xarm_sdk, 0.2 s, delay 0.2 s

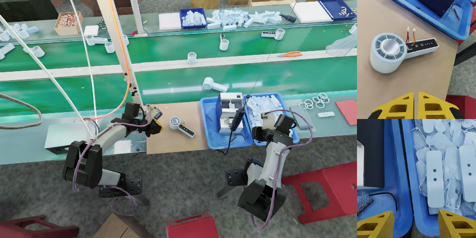R 191 -391 114, 58 -8 -81, -13 -99 0, 37. L 256 93 119, 13 -80 -58, -85 -40 36, 0. Camera -171 28 962, 48 -3 -88, -8 -100 -2
right.set_servo_cartesian([190.9, -391.1, 114.3, 179.9, -35.7, -7.5])
right.set_gripper_position(341)
left.set_servo_cartesian([255.8, 93.1, 119.4, 148.2, -47.0, -40.5])
left.set_gripper_position(0)

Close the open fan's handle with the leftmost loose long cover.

right.set_servo_cartesian([210.4, -413.0, 103.3, 180.1, -39.2, -6.7])
right.set_gripper_position(350)
